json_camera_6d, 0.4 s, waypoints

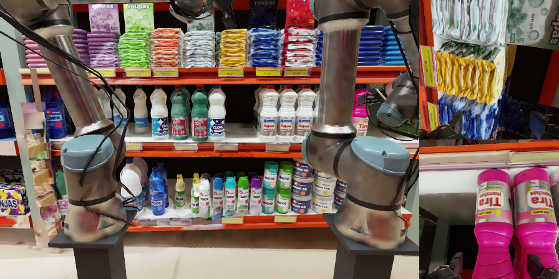R 669 -148 1043, 10 13 99, -99 -2 11, 83. L 88 -460 929, 36 5 93, -7 -99 8, 87. Camera 279, 0 -97 -23
{"right": {"position": [0.669, -0.148, 1.043], "rotation": [-0.035, 0.991, -0.127, -0.994, -0.021, 0.108], "gripper": 0.083}, "left": {"position": [0.088, -0.460, 0.929], "rotation": [-0.929, 0.096, 0.356, -0.070, -0.994, 0.084], "gripper": 0.087}}

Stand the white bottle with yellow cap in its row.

{"right": {"position": [0.669, -0.148, 1.043], "rotation": [-0.035, 0.991, -0.128, -0.994, -0.021, 0.109], "gripper": 0.084}, "left": {"position": [0.020, -0.334, 0.994], "rotation": [-0.892, 0.139, 0.430, -0.007, -0.956, 0.294], "gripper": 0.088}}
